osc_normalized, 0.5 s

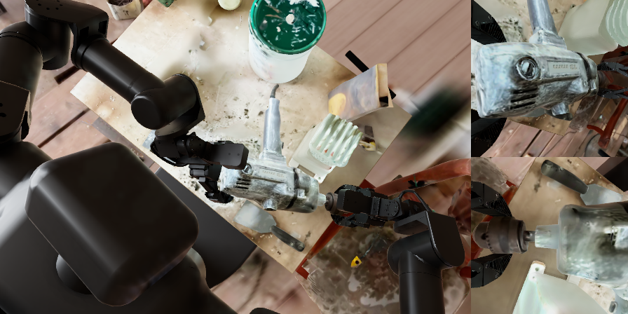R 334 -317 30, -16 31 -94, 89 45 -1, 57. L 208 -48 108, 12 -53 -84, -89 -44 15, 98. Camera 160 -88 1017, 10 8 -99, 62 -78 0

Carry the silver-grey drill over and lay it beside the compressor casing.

[0.006, -0.002, -0.095, 0.000, 0.000, 0.000, 0.71, 0.006, 0.002, -0.094, 0.000, 0.000, 0.000, -0.08]
